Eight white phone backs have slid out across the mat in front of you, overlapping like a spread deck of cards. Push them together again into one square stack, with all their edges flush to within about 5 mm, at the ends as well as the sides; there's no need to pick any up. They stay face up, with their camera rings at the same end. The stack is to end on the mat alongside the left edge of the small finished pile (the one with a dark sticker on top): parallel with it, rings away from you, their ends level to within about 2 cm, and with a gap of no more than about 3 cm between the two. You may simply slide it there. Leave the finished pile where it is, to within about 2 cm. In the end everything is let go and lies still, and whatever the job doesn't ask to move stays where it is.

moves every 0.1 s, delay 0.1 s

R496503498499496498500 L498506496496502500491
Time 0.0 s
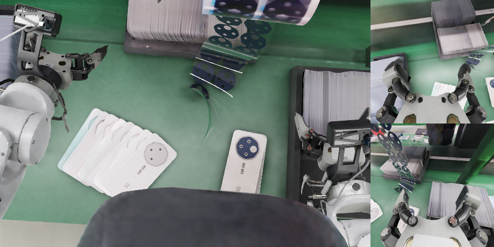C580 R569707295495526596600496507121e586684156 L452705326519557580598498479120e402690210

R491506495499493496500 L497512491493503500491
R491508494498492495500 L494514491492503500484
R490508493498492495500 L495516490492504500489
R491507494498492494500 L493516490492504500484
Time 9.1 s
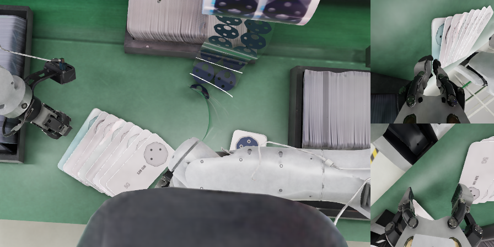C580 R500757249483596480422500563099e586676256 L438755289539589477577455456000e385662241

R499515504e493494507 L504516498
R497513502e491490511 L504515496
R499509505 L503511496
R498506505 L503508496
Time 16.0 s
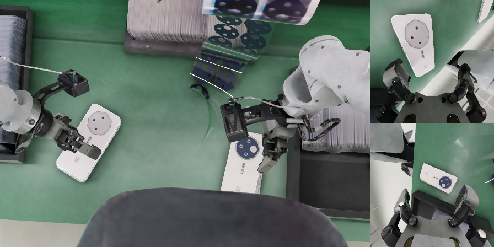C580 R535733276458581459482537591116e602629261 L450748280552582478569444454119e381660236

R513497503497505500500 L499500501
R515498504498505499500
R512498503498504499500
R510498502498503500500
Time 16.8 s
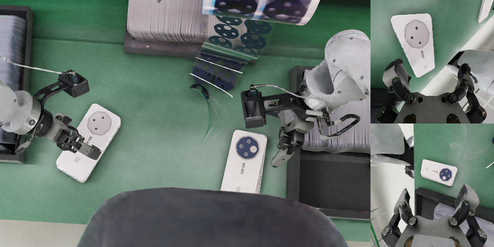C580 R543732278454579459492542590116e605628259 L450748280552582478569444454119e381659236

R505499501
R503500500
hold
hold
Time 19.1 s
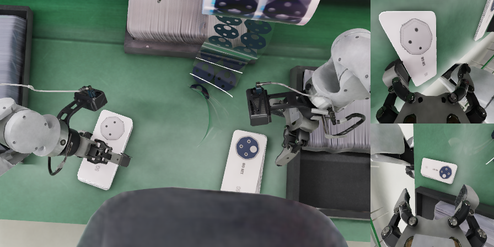C580 R544731279453578459494543590116e605627259 L464755275555583490578445471120e382664233

L519498495500493499500
L519499496500492499500
L519499497500492499500
L520499497499493499500
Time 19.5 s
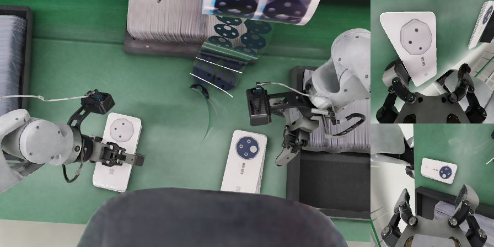C580 R544731279453578459494543590116e605627259 L471755274556583497581445480120e383666231

L519499497499493499500
L513499497500496499500
L510499497500497500500
L510499500499496500500
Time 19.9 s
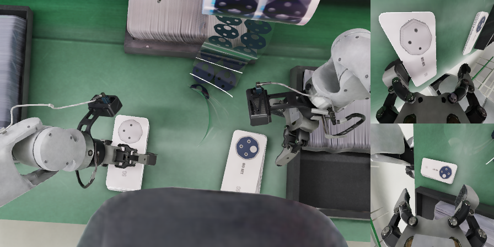C580 R544731279453578459494543590116e605627259 L477755274556583502582444487120e384669230

L512499499499496499500e505510495
L508499499e504508495
L508499499500498499500
L508499500
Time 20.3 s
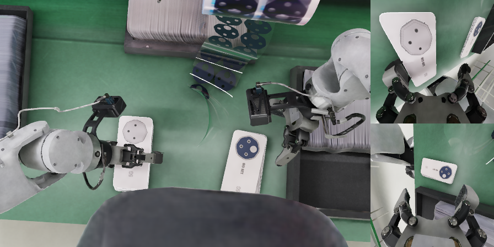C580 R544731279453578459494543590116e605627259 L480755274556583504583444491120e386672229

L508499499500498500500
L507499499
L506499498
L504499499
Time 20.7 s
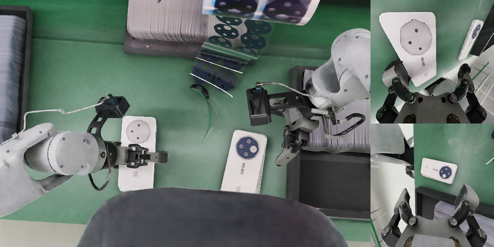C580 R544731279453578459494543590116e605627259 L482755274556583506583444493120e387673229

L502499500
hold
hold
hold
L500499504494501500500
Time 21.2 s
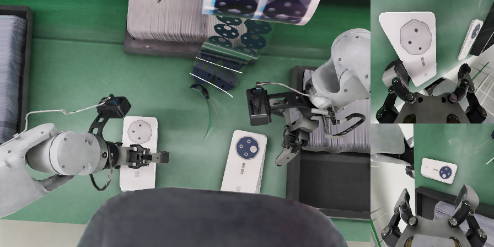C580 R544731279453578459494543590116e605627259 L483755274556583506583444493120e387673230

L499499507488501500500
L501499512490499501500
L505500511494499501500
L510499506
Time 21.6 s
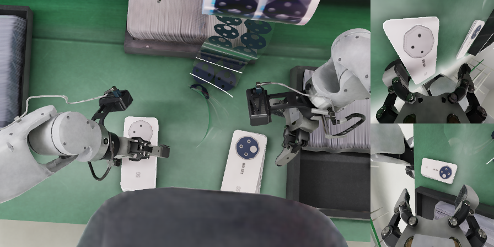C580 R544731279453578459494543590116e605627259 L484755276556583494583444500120e390675234

L511500503
L514500500
L516500500
L517500500
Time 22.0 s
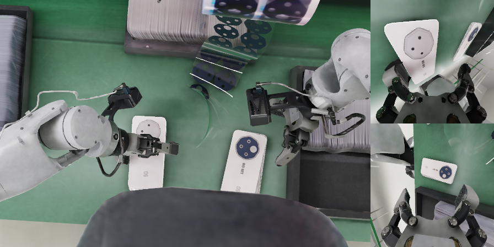C580 R544731279453578459494543590116e605627259 L489755276556583493583444501120e394677236

L516500500
L516500500
Re496496502 L516500501
Re496496502 L516500501
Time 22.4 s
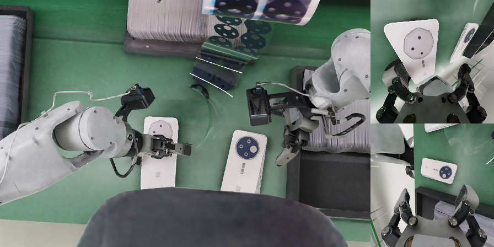C580 R544731279453578459494543590116e605626259 L495755276556583493583444501120e398680238

L516500500
L517500500500501500500
L517500499500503500500
L516500499500504500500
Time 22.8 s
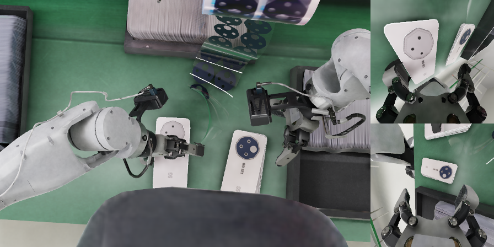C580 R545731279453578459494543590116e605626259 L502755276556583492583444500120e403682240

L516501499500503500500
L516501499500503500500e514507504
L516500498500503500500
L517500498500503500500
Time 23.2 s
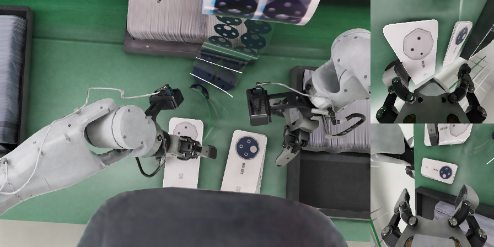C580 R544731279453578459494543590116e604626260 L509755275555583490583444495120e408684243

L516501498500503500500
L516500498500503500500
L515500497500503500500
Re496496502 L513500498500503500500
